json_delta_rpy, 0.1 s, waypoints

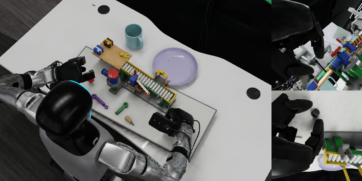R 289 -145 64, -26 44 -86, 87 49 -1, 28, tips -10 65 131, -8 104 129, -48 45 62. L 277 197 182, 86 0 -52, -14 96 -24, 25, tips 5 -73 131, 6 -102 130, -40 -46 63. Camera -286 -384 1383, 42 27 -86, 55 -84 0

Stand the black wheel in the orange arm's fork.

{"right": {"position": {"x": 0.9, "y": -1.0, "z": 0.5}, "rotation": {"roll": 0.7, "pitch": 0.3, "yaw": 0.1}, "grip": 0.33, "thumb": {"thumb_x": 0.1, "thumb_y": 0.6, "thumb_z": -0.1}, "index": {"index_x": 0.2, "index_y": -0.6, "index_z": -0.2}}, "left": {"position": {"x": 0.1, "y": 0.0, "z": 0.6}, "rotation": {"roll": 0.0, "pitch": -0.2, "yaw": -0.1}, "grip": 0.22, "thumb": {"thumb_x": -0.1, "thumb_y": 0.6, "thumb_z": 0.2}, "index": {"index_x": -0.2, "index_y": -0.6, "index_z": 0.2}}}
